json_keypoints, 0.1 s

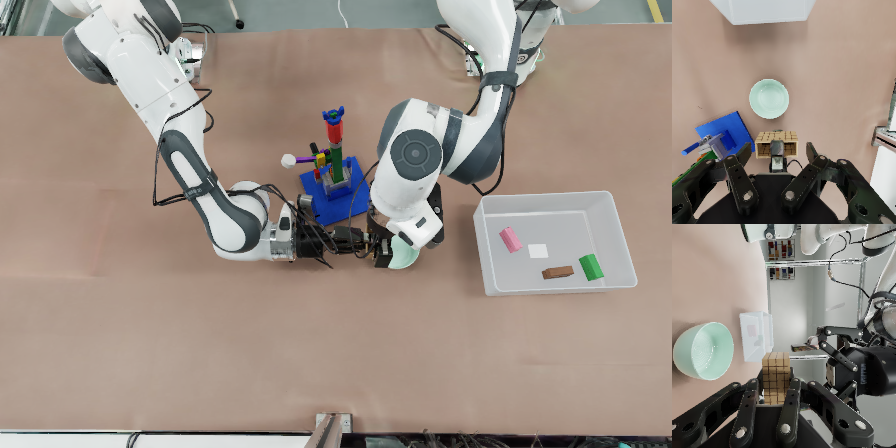R 601 104 180, 2 100 1, 0 -1 100, 36. L 604 105 202, 2 -9 -100, 100 0 2, 85. Camera 871 50 1022, -35 -4 -94, 0 100 -4
{"right": {"points": [598.8, -15.5, 179.6, 600.6, 104.6, 152.7, 600.7, 104.2, 208.3]}, "left": {"points": [601.6, 116.8, 321.9, 656.9, 105.2, 203.6, 551.5, 105.7, 201.3]}}

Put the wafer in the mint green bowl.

{"right": {"points": [598.9, -15.6, 179.7, 600.7, 104.5, 170.5, 600.7, 104.4, 190.5]}, "left": {"points": [597.4, 116.4, 309.0, 651.7, 100.4, 190.8, 546.2, 100.8, 189.3]}}
